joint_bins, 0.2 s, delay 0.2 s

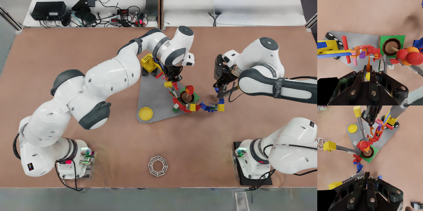R joints 49 -28 -20 -156 3 138 -50, 333 -293 243, 1 24 -97, 98 -19 -3, 0. L joints -69 44 20 -70 -15 101 -1, 396 -44 184, -11 12 -99, -73 -69 0, 11. Camera -83 20 1058, 34 0 -94, 0 -100 0

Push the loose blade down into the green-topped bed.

128 128 128 128 128 128 128 0 128 128 128 128 128 128 128 0
